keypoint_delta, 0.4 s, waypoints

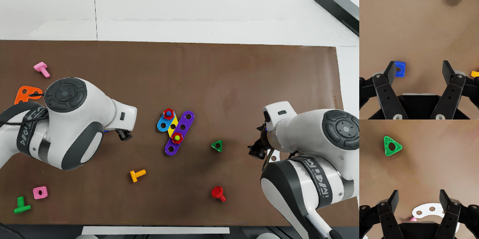R 287 629 29, 0 100 0, 51 0 86, 74. L -196 643 81, -1 100 -3, 57 -2 -82, 74. Camera 760, 2 99 15, 100 -2 0

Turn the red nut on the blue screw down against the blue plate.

R500500500498500496503500504 L454492484500500509506498502
